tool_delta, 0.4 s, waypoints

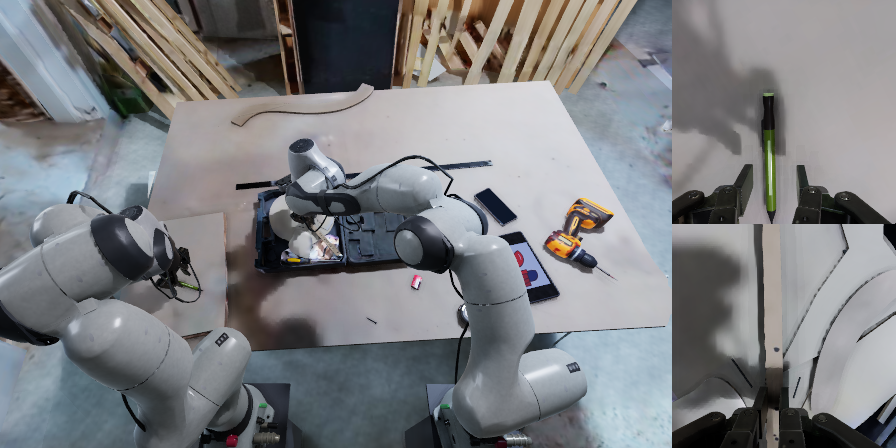R -113 1050 720, 0 100 -2, 80 1 60, 13. L -517 1062 513, 1 100 0, 34 -1 94, 40. Camera 1122, -2 83 56, 100 2 0

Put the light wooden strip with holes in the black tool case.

R512505502499503501487 L499496498500501500501
